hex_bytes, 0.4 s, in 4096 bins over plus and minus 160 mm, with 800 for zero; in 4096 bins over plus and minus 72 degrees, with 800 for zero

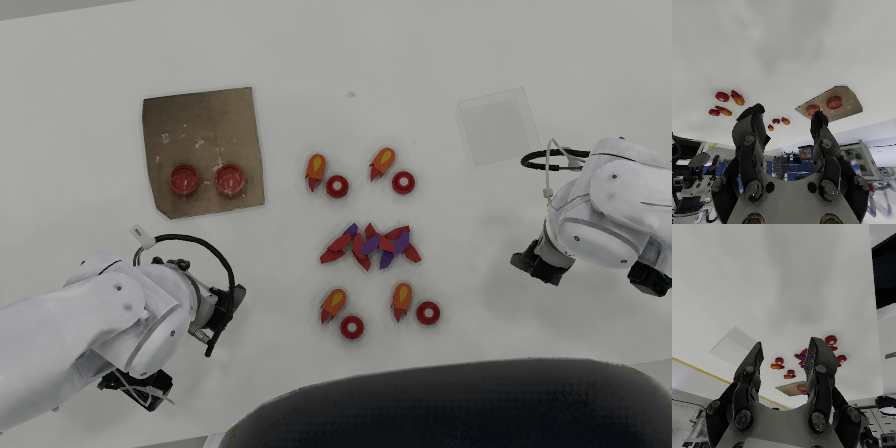R 246 976 146, 0 100 0, -43 0 -90, 59. L -152 977 96, 14 97 19, -81 0 59, 59. Camera 1088, 0 98 17, 100 0 0

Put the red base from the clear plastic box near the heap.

done
